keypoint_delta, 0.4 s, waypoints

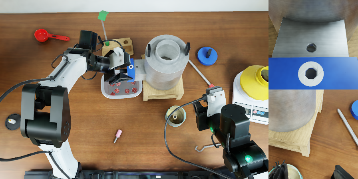R 213 712 215, -22 59 78, 96 0 27, 33. L -30 771 362, 83 56 8, 10 -1 -99, 68. Camera 898, -1 94 35, 100 1 0

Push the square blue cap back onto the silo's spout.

R500497501494498499503498501 L507499500495500539503500458
